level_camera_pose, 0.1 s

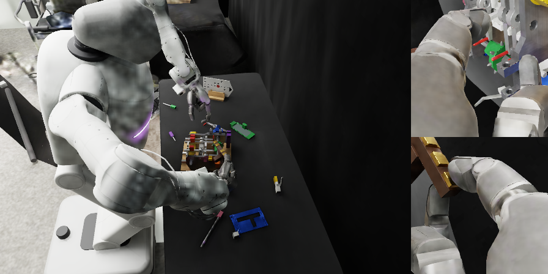R 79 818 674, 3 -9 100, -16 -98 -9, 10, tips -41 -86 193, -40 -102 193, -24 -78 97, -5 -82 91, 16 -87 80. L -34 909 962, -22 66 -72, 83 51 21, 38, tips -47 72 198, -46 119 198, -25 77 99, -5 79 94, 14 83 85. Camera 1058, 0 73 69, 100 0 0
R520704418503491600484402491010t500500500i500500500m500500500r500500500l500500500 L492727490478566428583551521038t500500500i500500500m500500500r500500500l500500500

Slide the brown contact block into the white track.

R521702421505490599483402491000 L492726490477563426582554521037
